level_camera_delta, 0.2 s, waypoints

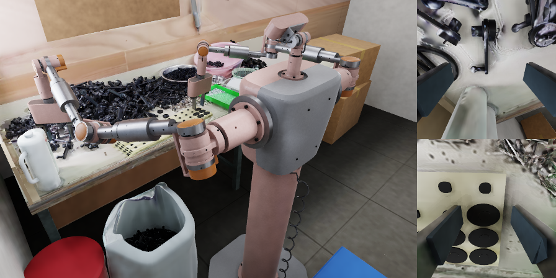R -54 705 1342, -10 99 4, 68 4 73, 51. L -592 646 963, 0 100 0, 99 0 13, 78. Camera 740, 0 56 83, 100 0 0

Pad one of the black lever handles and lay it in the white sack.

R500500500500500500501 L499504501500500500460
